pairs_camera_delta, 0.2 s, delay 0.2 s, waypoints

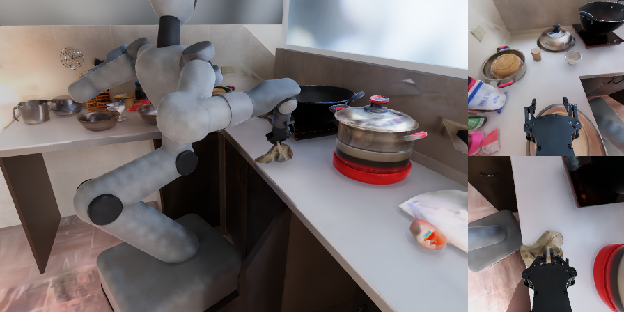R 163 -51 1100, 5 48 88, 96 -25 9, 10. L -318 -396 1597, 76 43 50, 32 42 -85, 70. Camera 501, 0 -91 -42

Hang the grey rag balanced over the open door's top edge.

R: position x=-7 y=-26 z=-21 rotation rx=-0.5 ry=-1.3 rz=+3.1 grip=-10
